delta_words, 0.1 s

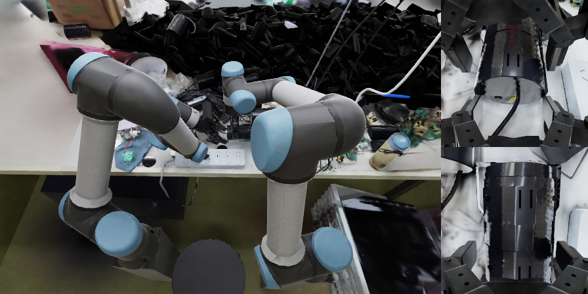R 73 941 628, 8 97 -21, 4 -22 -98, 81. L 31 964 616, 77 64 -4, 6 -14 -99, 62. Camera 987, 1 87 50, 100 -2 0

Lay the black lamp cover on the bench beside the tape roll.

R down 4 near 3 tipaway 0 open 1 L right 0 close 10
